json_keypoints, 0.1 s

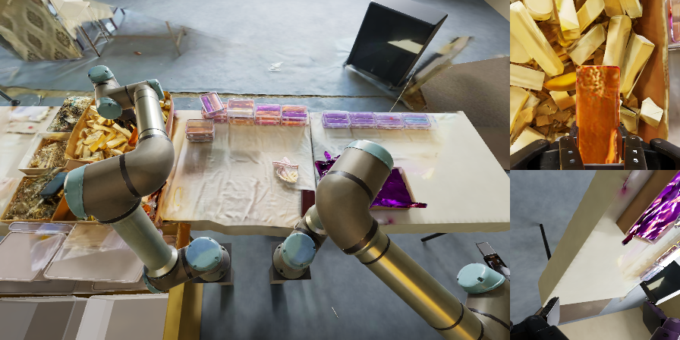R -56 -745 313, 62 -48 -62, 78 50 39, 87. L 554 525 228, 0 0 -100, -10 -99 0, 41. Camera -161 1 1050, 51 -3 -86, -3 -100 1
{"right": {"points": [-129.9, -687.1, 387.6, -97.4, -771.8, 292.6, -14.2, -718.7, 334.1]}, "left": {"points": [553.3, 524.8, 347.9, 550.8, 494.4, 227.9, 556.9, 555.5, 228.0]}}

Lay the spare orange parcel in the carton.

{"right": {"points": [-129.8, -687.1, 387.6, -97.4, -771.7, 292.5, -14.1, -718.7, 334.1]}, "left": {"points": [536.9, 624.7, 324.8, 539.4, 614.4, 204.7, 535.3, 635.7, 204.8]}}
